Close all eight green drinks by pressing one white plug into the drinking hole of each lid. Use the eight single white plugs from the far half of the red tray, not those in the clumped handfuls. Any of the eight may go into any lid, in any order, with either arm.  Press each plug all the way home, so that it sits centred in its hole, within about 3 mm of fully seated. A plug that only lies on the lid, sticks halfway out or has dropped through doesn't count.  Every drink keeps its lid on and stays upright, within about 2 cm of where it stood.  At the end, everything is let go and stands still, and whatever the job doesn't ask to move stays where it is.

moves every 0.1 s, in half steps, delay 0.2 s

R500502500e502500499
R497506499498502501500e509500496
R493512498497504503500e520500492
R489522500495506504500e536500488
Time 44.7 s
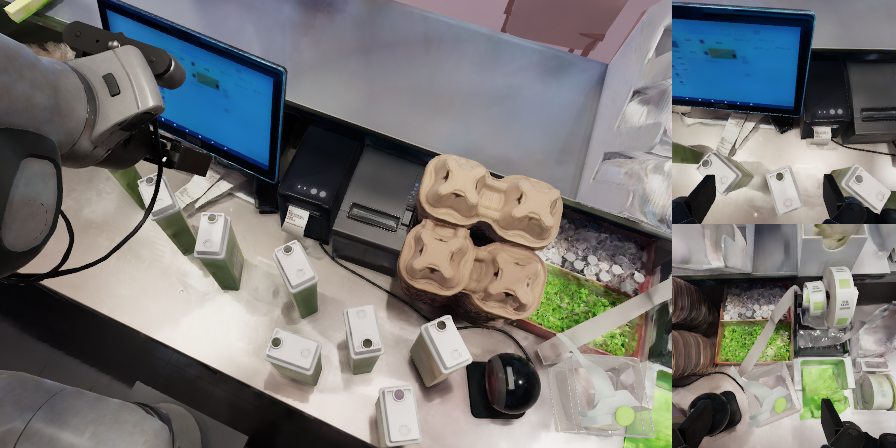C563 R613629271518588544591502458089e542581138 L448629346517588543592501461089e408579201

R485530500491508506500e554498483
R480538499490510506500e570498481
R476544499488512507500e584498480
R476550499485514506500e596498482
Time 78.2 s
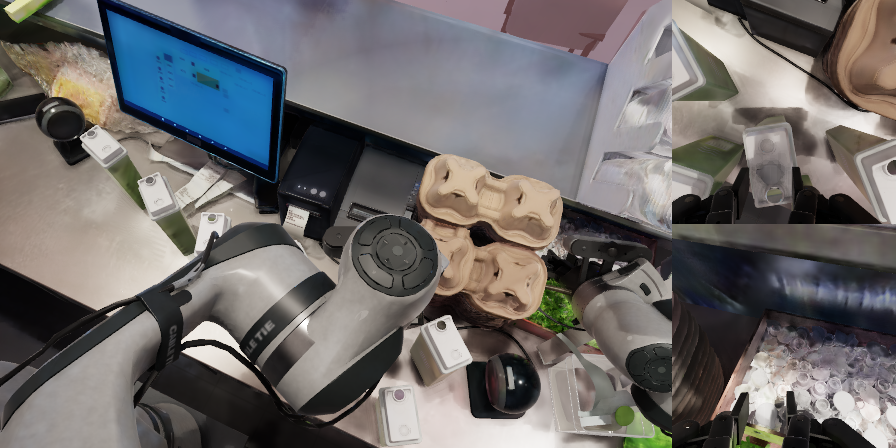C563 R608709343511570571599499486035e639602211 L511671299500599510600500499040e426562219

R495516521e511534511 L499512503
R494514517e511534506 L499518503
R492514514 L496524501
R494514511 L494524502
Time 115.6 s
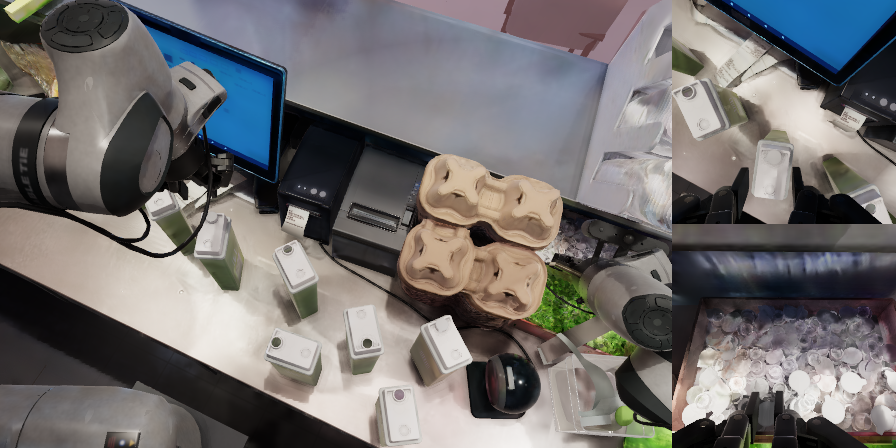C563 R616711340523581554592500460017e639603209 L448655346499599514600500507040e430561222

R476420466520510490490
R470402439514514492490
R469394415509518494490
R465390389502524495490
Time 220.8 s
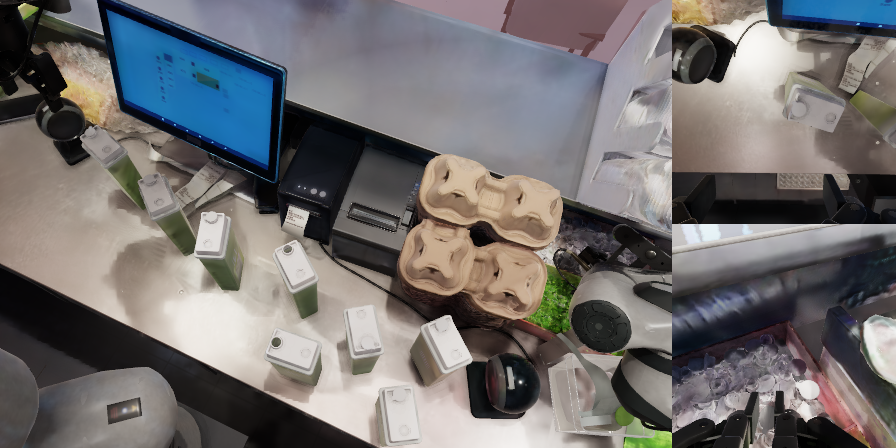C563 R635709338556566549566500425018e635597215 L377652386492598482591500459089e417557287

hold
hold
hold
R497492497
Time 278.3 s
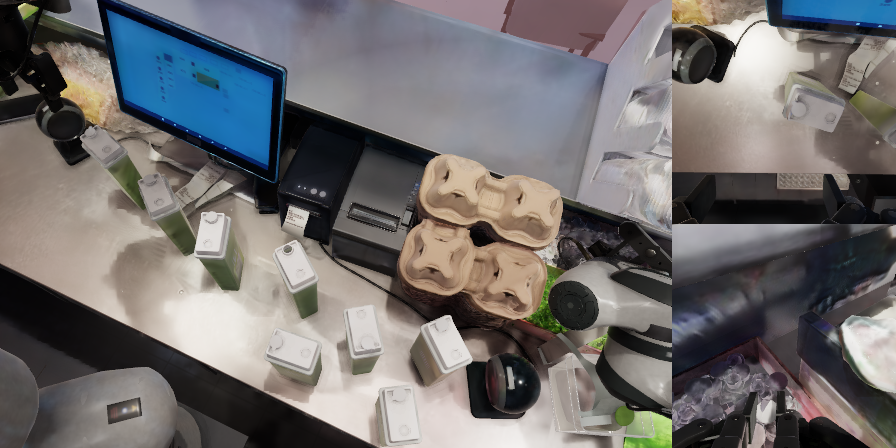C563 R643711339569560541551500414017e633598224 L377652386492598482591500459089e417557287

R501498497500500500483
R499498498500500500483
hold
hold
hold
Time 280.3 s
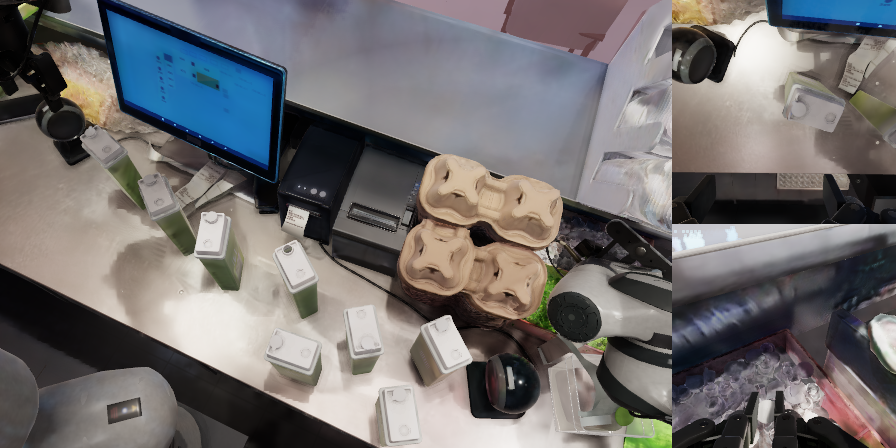C563 R633709342561561551563501423017e633596221 L377652386492598482591500459089e417557287

R447476497493472503490
R450472487491476504490
R452464471489480504490
R453460458486486508490
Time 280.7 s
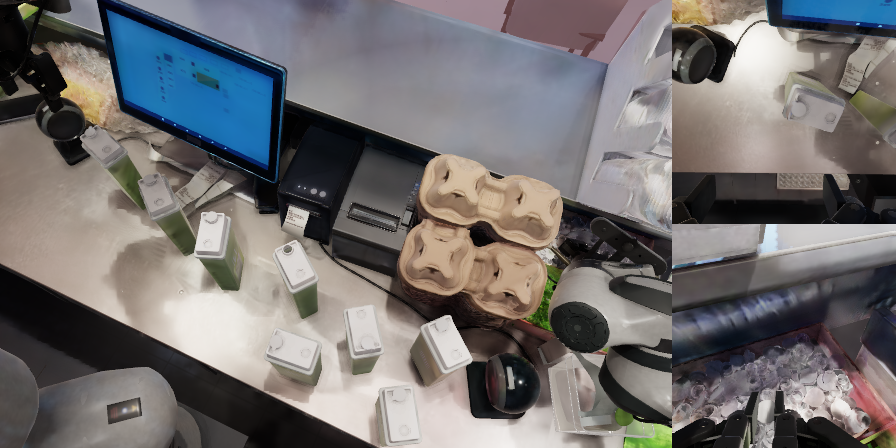C563 R624706343551564557574502433017e632593219 L377652386492598482591500459089e417557287

R453450435482492509490
R453440419479496512490
R452430401478500511490
R452424388478502511490
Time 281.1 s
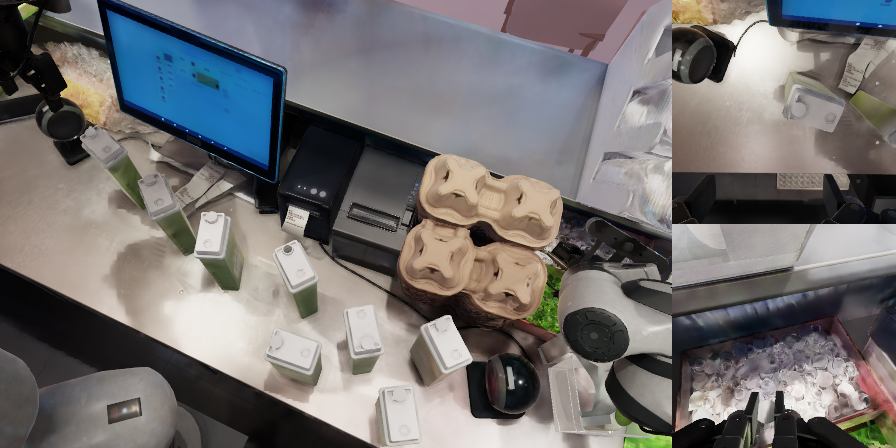C563 R616700338543570556577503437017e629587211 L377652386492598482591500459089e417557287

R451418375483508505490
R453418368486510501490
R447416360488516498490e421436364
R441416356491518499490e438470348
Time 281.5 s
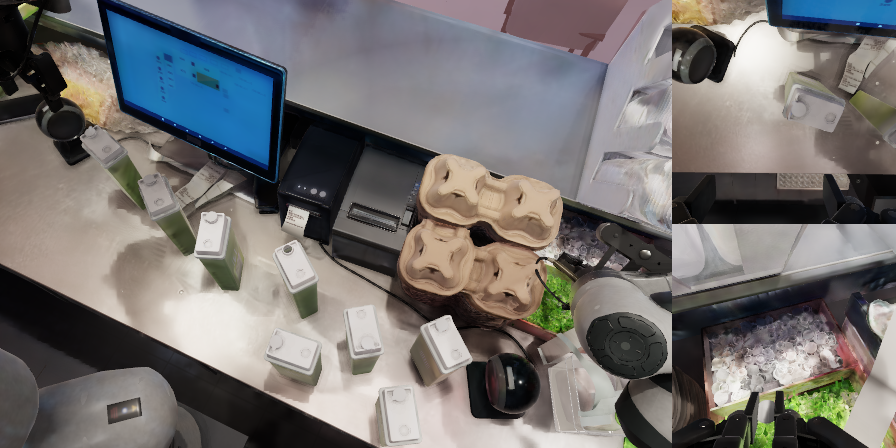C563 R606684321540577550575503434017e620574194 L377652386492598482591500459089e417557287

R435418362493522498490
R428418371495522498490
R423422393496520501490
R420428411497518503490
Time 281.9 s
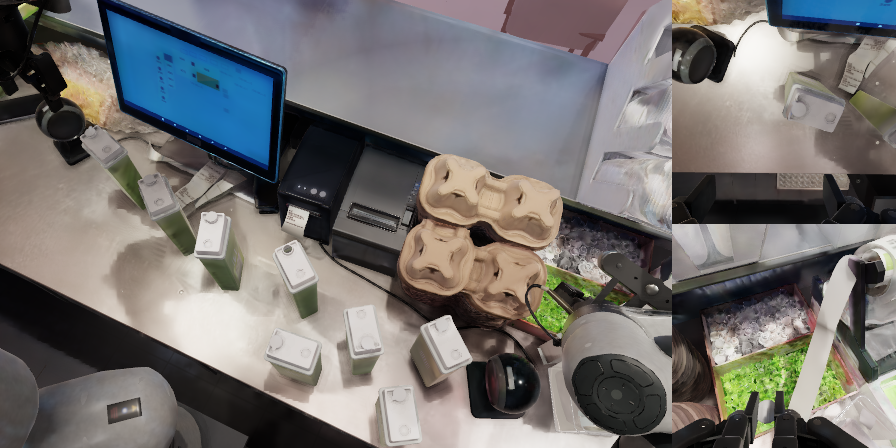C563 R597674304546578543569500428017e612569179 L377652386492598482591500459089e417557287

R409440437498512507490
R396450459498506507490
R370460487498498507490
R348468508498492505490
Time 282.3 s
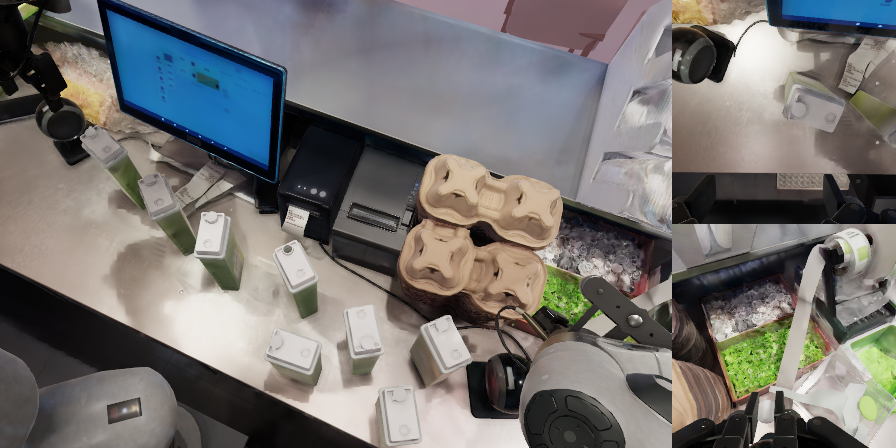C563 R583665293547579540565499424017e611571172 L377652386492598482591500459089e417557287

R331474530499486503490
R327476546498484501490
R325482562497482499490
R318486573497480499490
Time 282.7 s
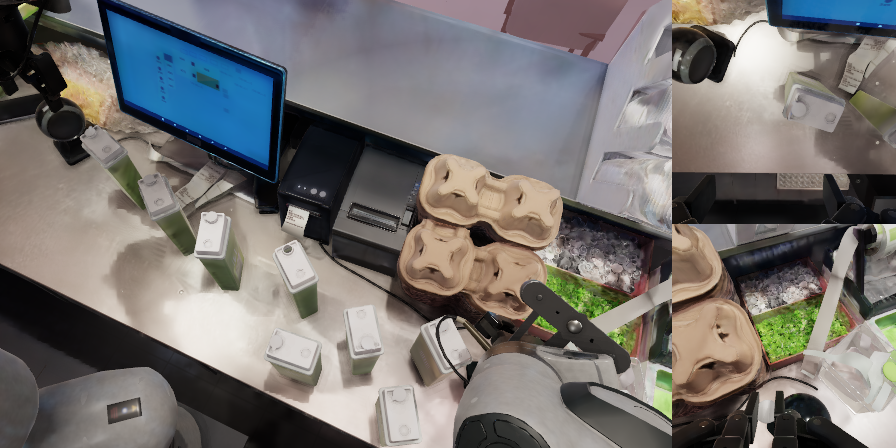C563 R557662294540580545573501432017e608566184 L377652386492598482591500459089e417557287

R316492583497478499490
R315496588499476498490
R315500592499476498490
R316502594499474498490
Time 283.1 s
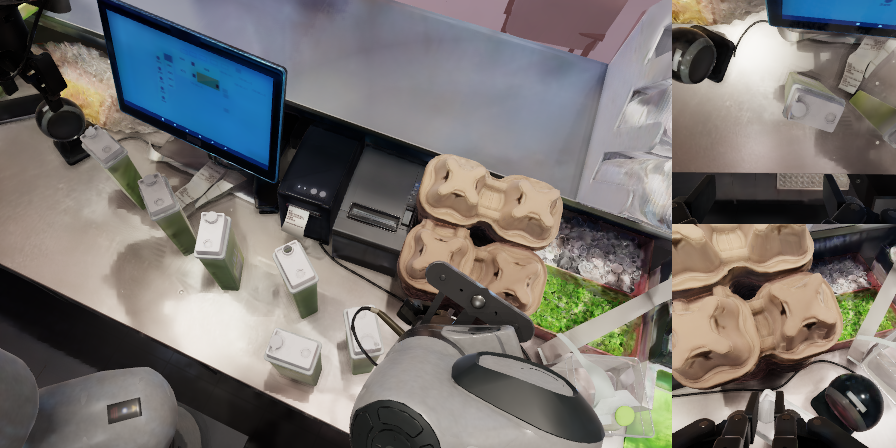C563 R535661301534580549582500442017e596559198 L377652386492598482591500459089e417557287

R318502595497474499490
R321500596499472498490
R332498592499474498490
R343498587501476497490
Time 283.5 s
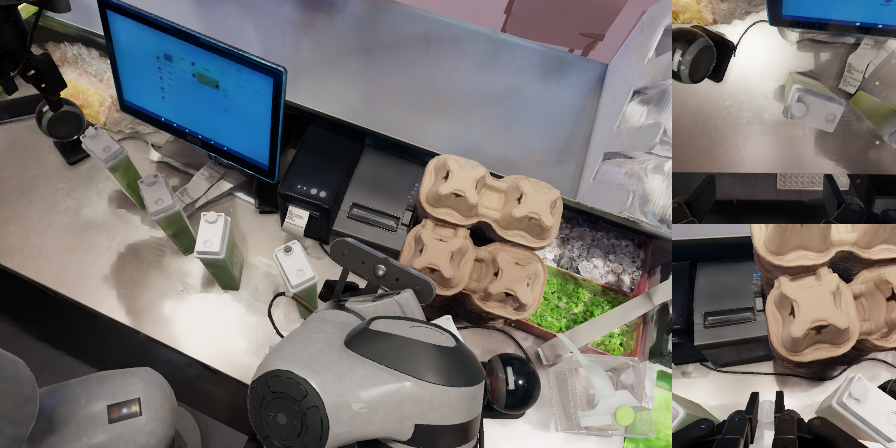C563 R509663311526581552589500455017e574554208 L377652386492598482591500459089e417557287

R361496578502478499490
R378496572502480499490
R397494562502484499490
R413494551503486501490
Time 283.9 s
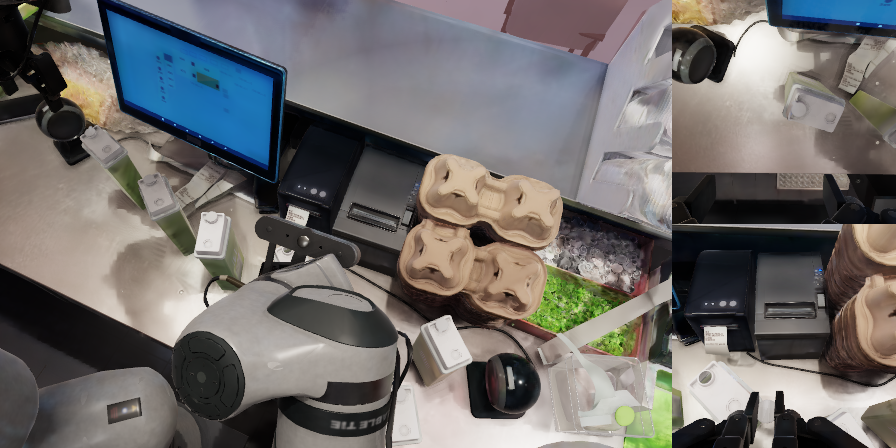C563 R490665319521581554594499466017e554554212 L377652386492598482591500459089e417557287

R431494542503490501490
R444498533503492501490
R458500523
R466500518
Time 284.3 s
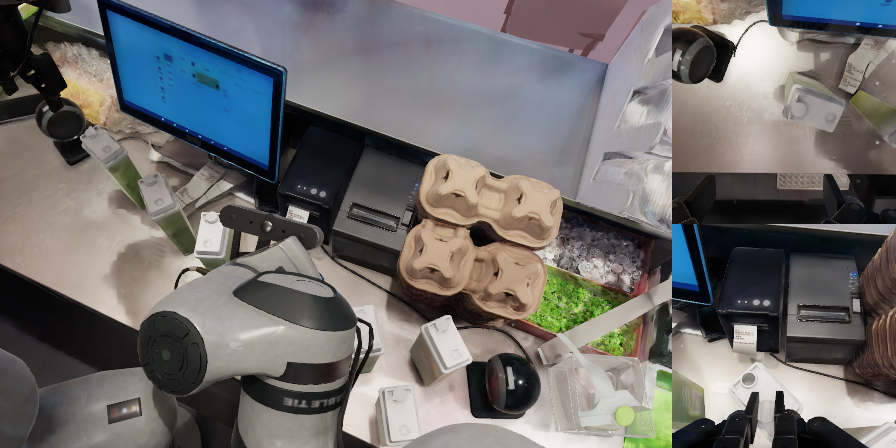C563 R482667324519581556596498471017e543556213 L377652386492598482591500459089e417557287

R472498515
R475496514
R475490514
R477486513502500506490
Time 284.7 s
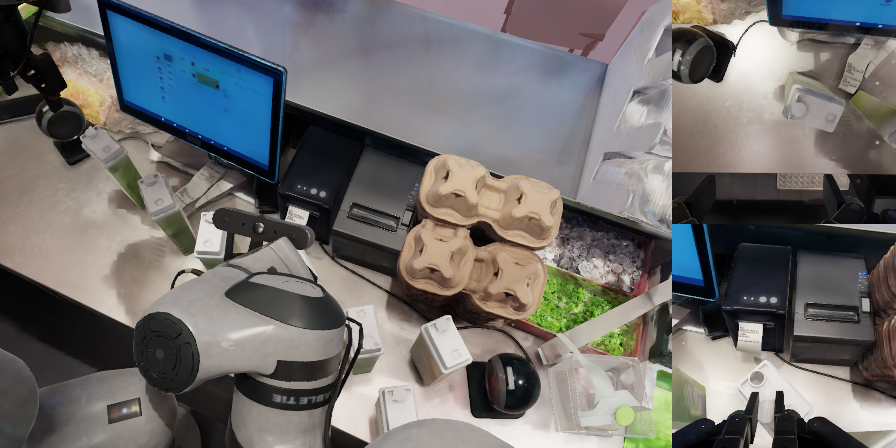C563 R481670324519581556596497472017e540557214 L377652386492598482591500459089e417557287

R478482515502500506490
R478480515502500506490
R478480515502500506490
R478480515502500506490
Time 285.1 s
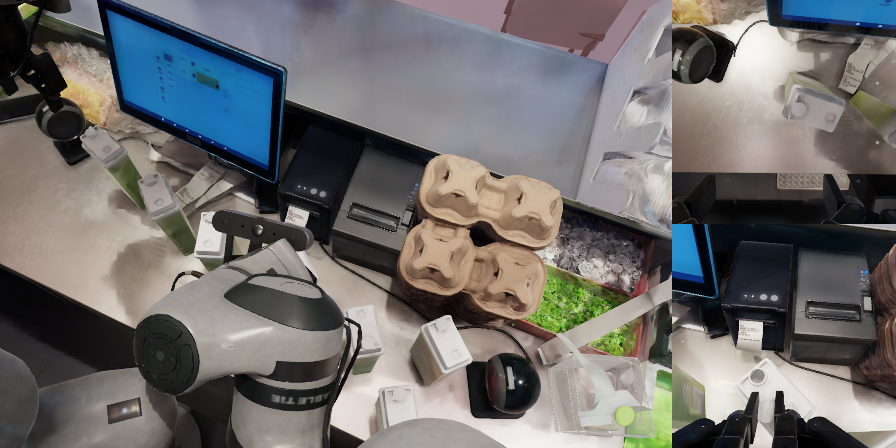C563 R481671324519581556596497472017e539558214 L377652386492598482591500459089e417557287

R481484512
R488490507
R493496503
hold
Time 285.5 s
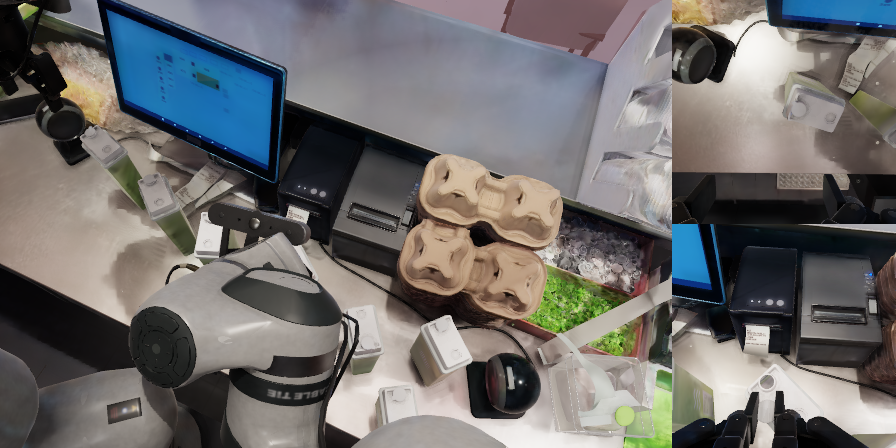C563 R478669326517581557596500472017e538558214 L377652386492598482591500459089e417557287

hold
hold
hold
hold
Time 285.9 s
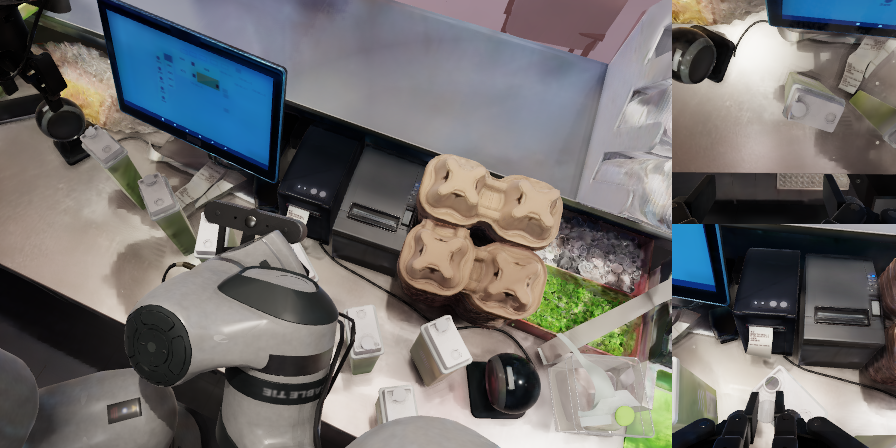C563 R478669326517580557596499472017e538558214 L377652386492598482591500459089e417557287

hold
R505502513
R511504528
R514508542
R515510550
R512510542
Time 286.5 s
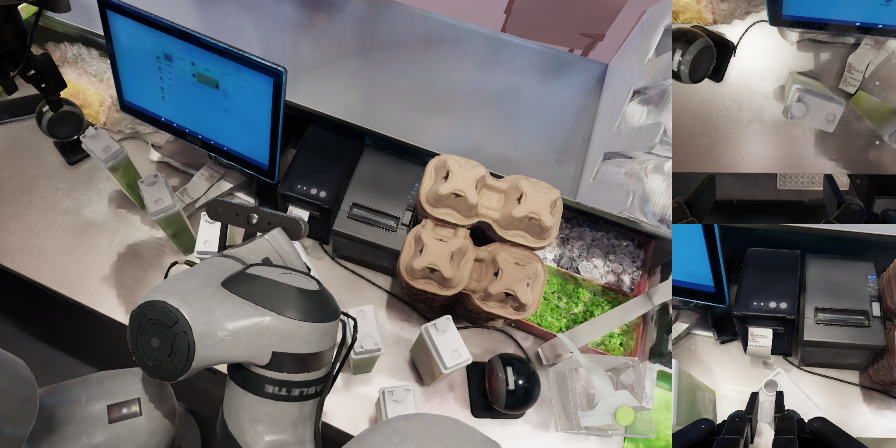C563 R479669328517581556596499472017e537559215 L377652386492598482591500459089e417557287

R507508529
R503504518
R500502511
R500500506
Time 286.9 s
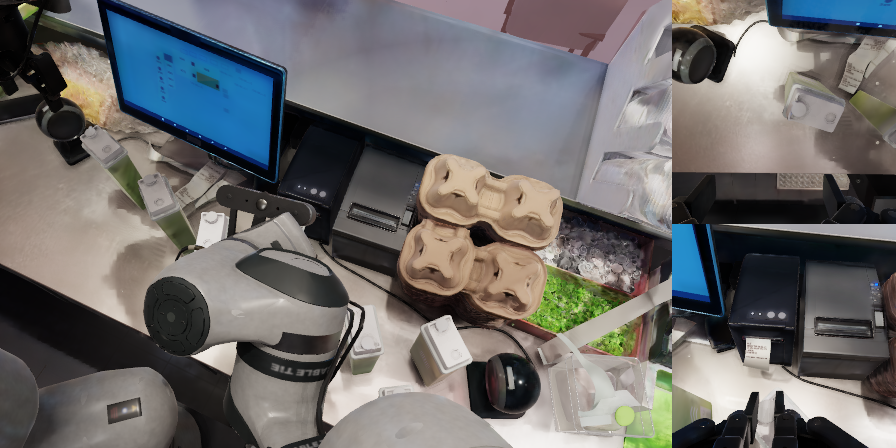C563 R480670333517581557596499472017e535560216 L377652386492598482591500459089e417557287

R502502506
R502502506
R501502504
hold
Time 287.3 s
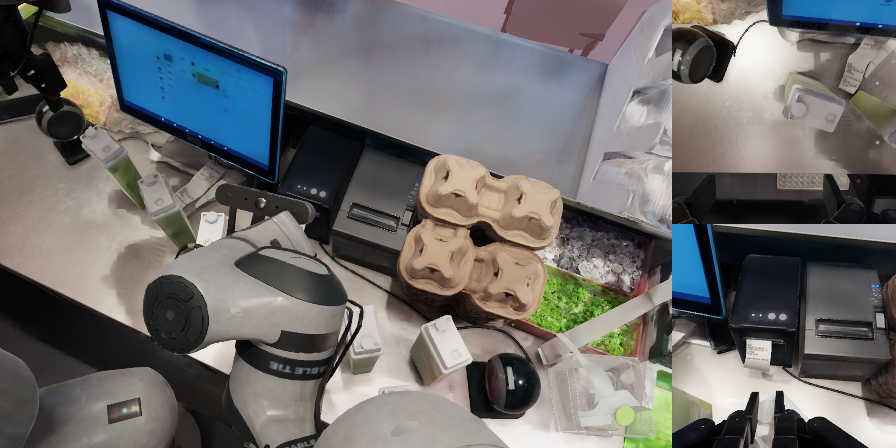C563 R480670333517581557596499472017e534560216 L377652386492598482591500459089e417557287

hold
hold
hold
hold
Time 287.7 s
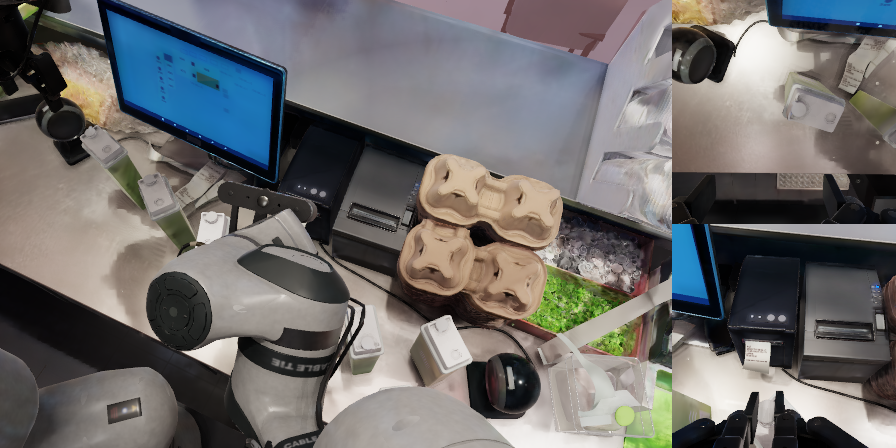C563 R480670334517581557596499472017e534560216 L377652386492598482591500459089e417557287

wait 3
R502504499
R500510500
R500514500
R500518500
R500516500
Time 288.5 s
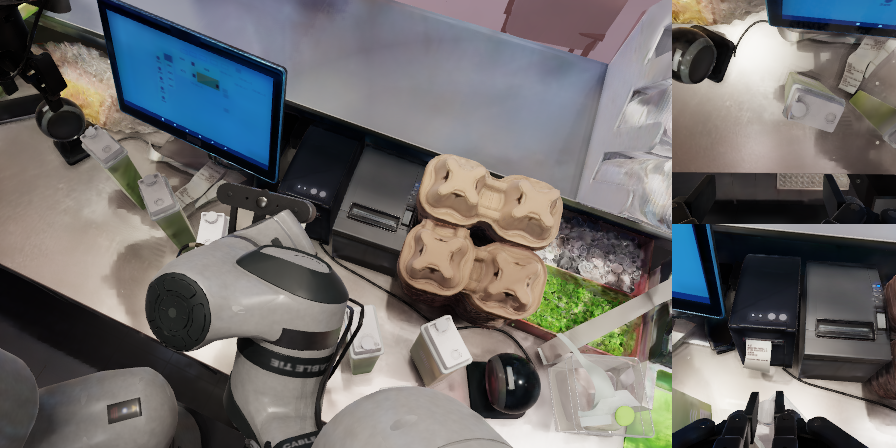C563 R480671334517581557596499473017e534560217 L377652386492598482591500459089e417557287

R500516500
R501514502
R501512504
R501508504
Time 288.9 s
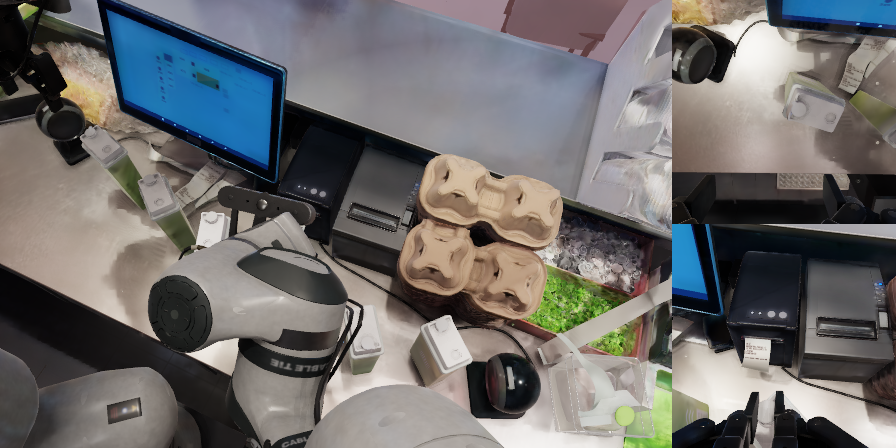C563 R480673334517581557596498473017e533561217 L377652386492598482591500459089e417557287

R501506504
R499504503
R498504501
R498504501500502504517
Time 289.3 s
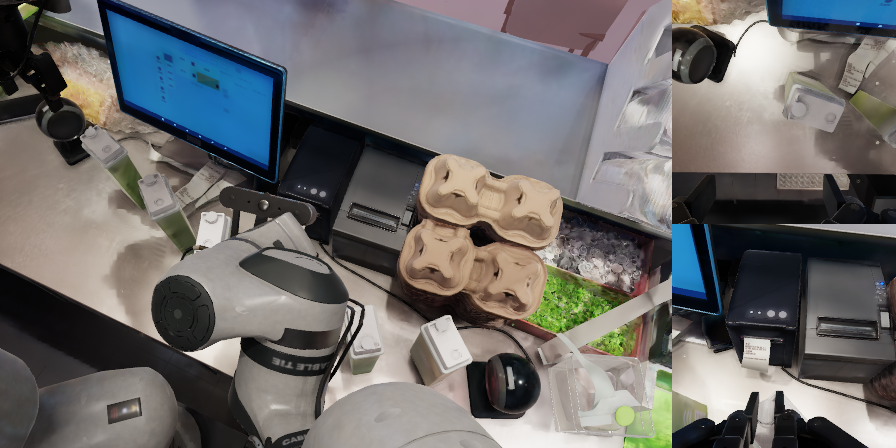C563 R481673335517581557596498473017e532561217 L377652386492598482591500459089e417557287

R500504500500502504517
R500504500501502502517
R502504499500502500510
R499502496
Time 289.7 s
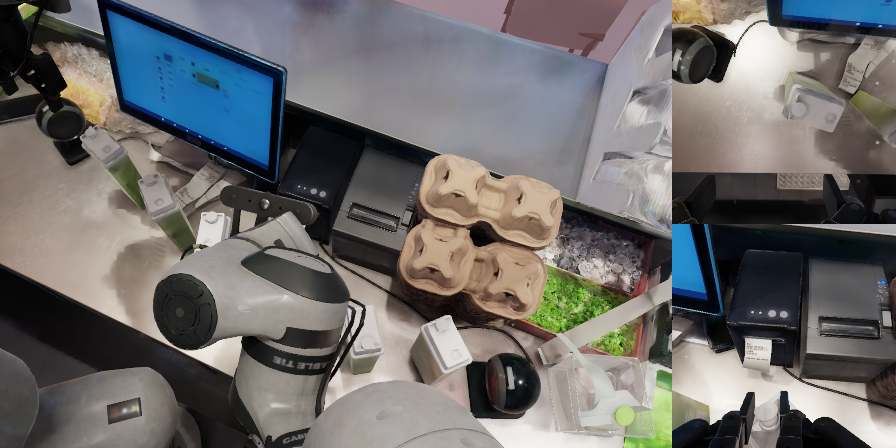C563 R481674335517581557596499473033e532561217 L377652386492598482591500459089e417557287

R499500496
R499500496
hold
hold
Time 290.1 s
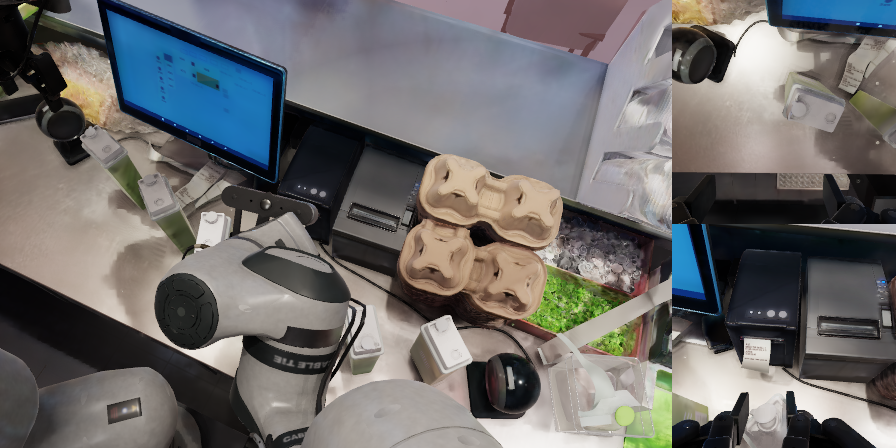C563 R481674335517581557596499472035e532562218 L377652386492598482591500459089e417557287

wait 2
R499494498
R499490498
R500482496491500504500
R502476493483500505500
R503470492474500506500
R508464493468498506500
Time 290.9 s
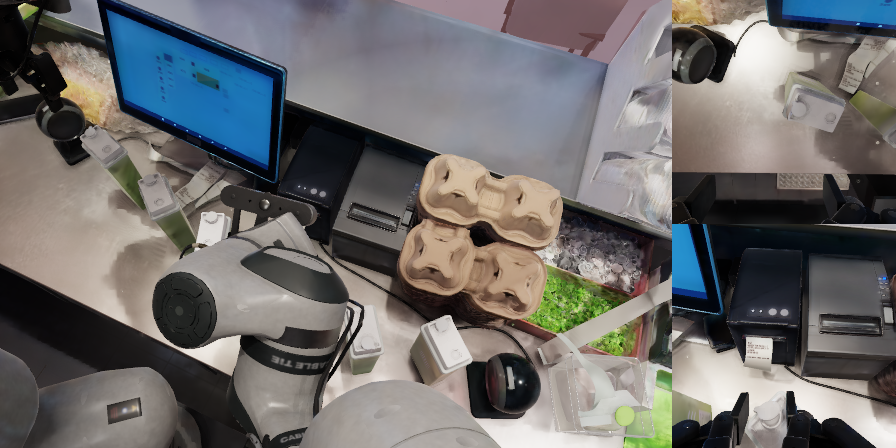C563 R479674334515583554596501471035e532561218 L377652386492598482591500459089e417557287

R510464492470496505500
R512466491471496503500
R513474490481496501466
R511482489487496499466
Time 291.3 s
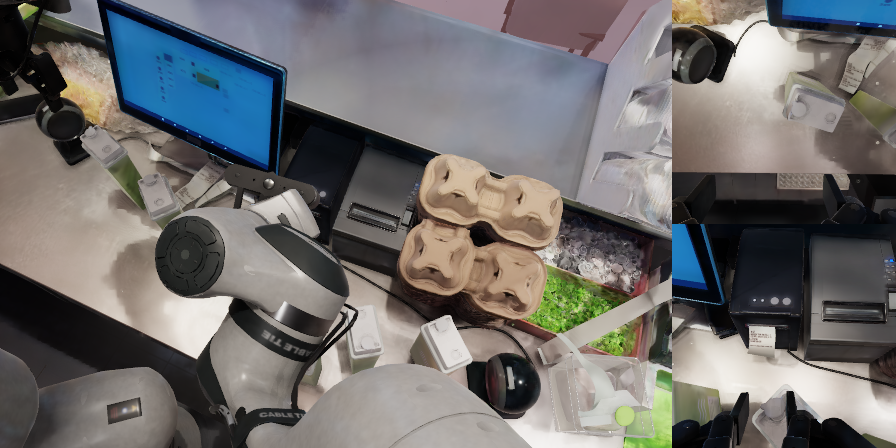C563 R479671334511590543595502470035e534561219 L377652386492598482591500459089e417557287

R511492489492494497468
R511498489494496496478
R512504491494496496487
R514512492494496496500
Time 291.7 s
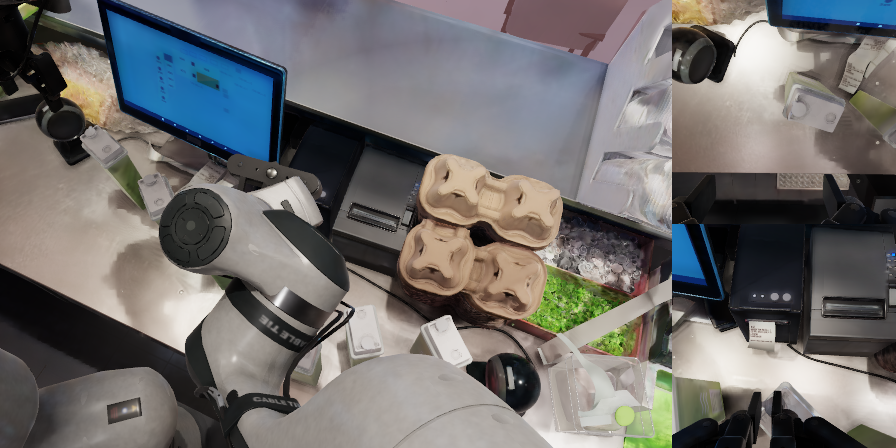C563 R478670334511591540596502471005e534561220 L377652386492598482591500459089e417557287

R515518494494496496500
R516522496495496498500
R515524494
R515524494
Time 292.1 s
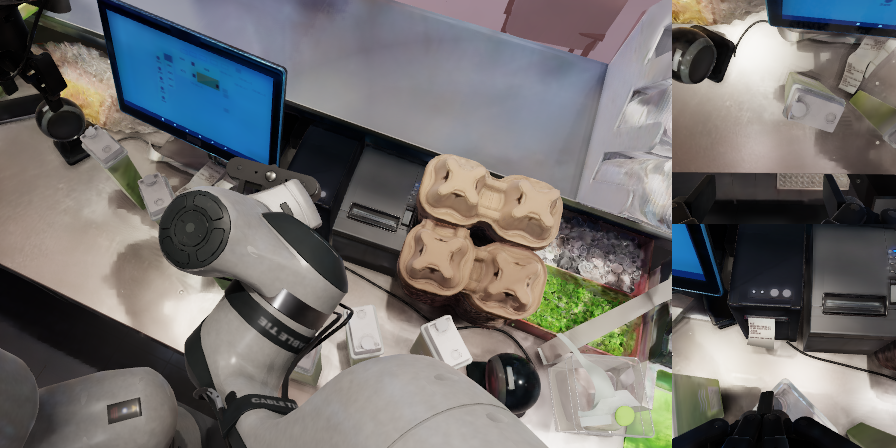C563 R478672333511592539596501471001e534561220 L377652386492598482591500459089e417557287

R513520495
R513520495
R513520495
R513520495
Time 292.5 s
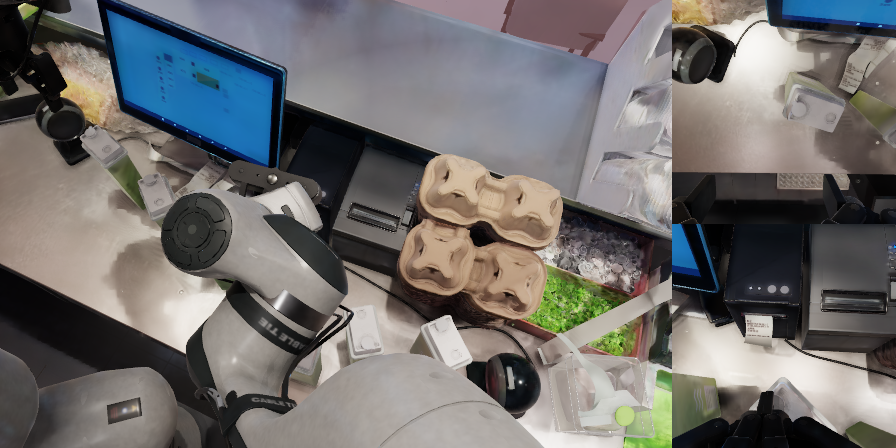C563 R479673333511592538596501470001e534562220 L377652386492598482591500459089e417557287

R512508497
R511498500
R511488500497496499534
R511478500497496499534
R511472500497496499531
R512466497497496497522
R514468497497496497514
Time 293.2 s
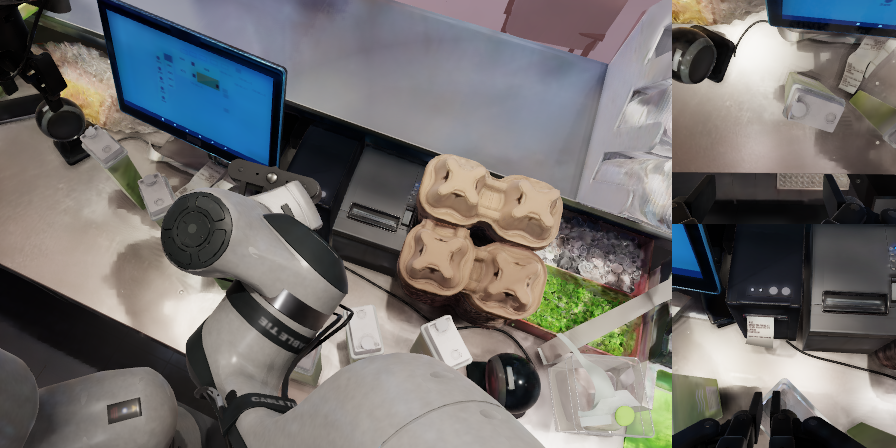C563 R478673334511592539596501470021e534561220 L377652386492598482591500459089e417557287

R515472494497496497505
R515478494497496497500
R517482493496496495500
R517484493496496495500
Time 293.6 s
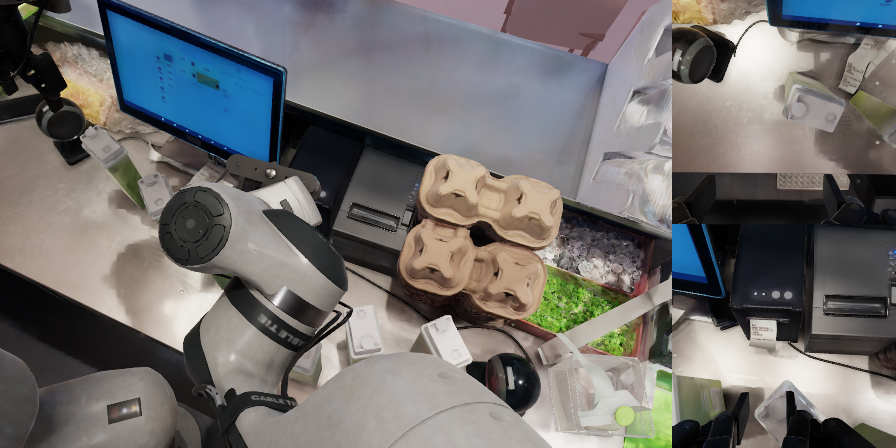C563 R478670334510591539596502471035e535561220 L377652386492598482591500459089e417557287

R517484493496496495500
R513484495
R509488496
R506494498
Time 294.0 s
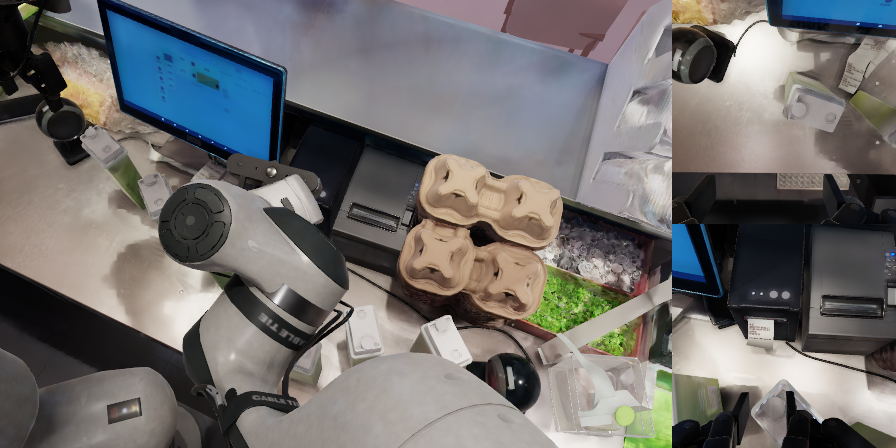C563 R479669333511592538596500472035e535561220 L377652386492598482591500459089e417557287

hold
R502504499
R500506500
R500504500
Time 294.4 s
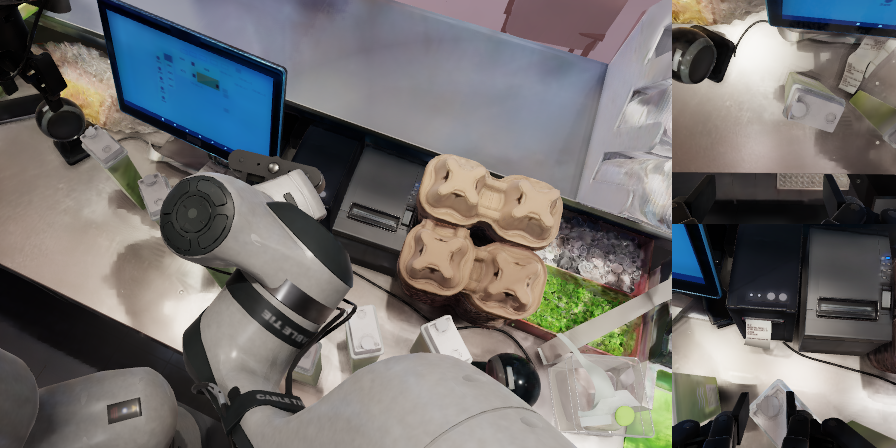C563 R480668333511592537596500472035e537560219 L377652386492598482591500459089e417557287

R501504502
R503504501
R503504501
R500504500
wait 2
